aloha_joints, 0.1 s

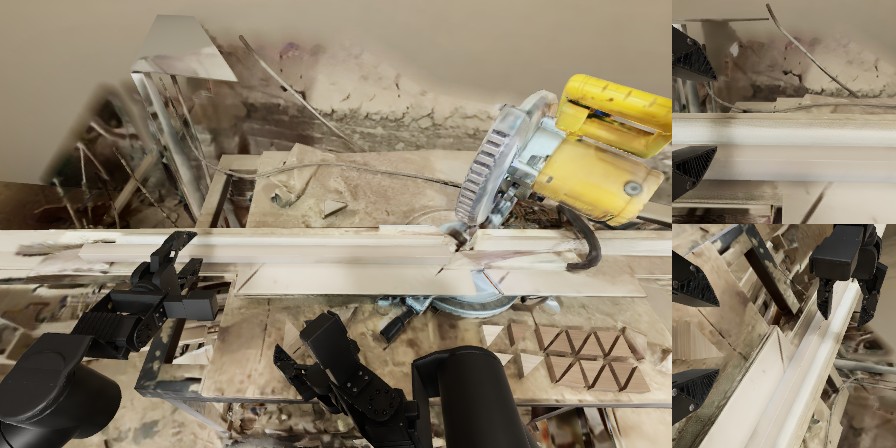R joints -37 -10 49 -131 -81 78 -42, 290 203 192, 29 77 -57, 94 -35 0, 58. L joints 60 37 39 -148 -38 36 -23, 354 503 186, 85 33 -40, -36 -18 -92, 61. Camera 131 48 749, 57 29 -77, 45 -89 0
[1.039, 0.646, 0.674, -2.584, -0.671, 0.635, -0.395, 0.57, -0.651, -0.183, 0.852, -2.291, -1.419, 1.363, -0.736, 0.54]

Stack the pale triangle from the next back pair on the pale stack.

done
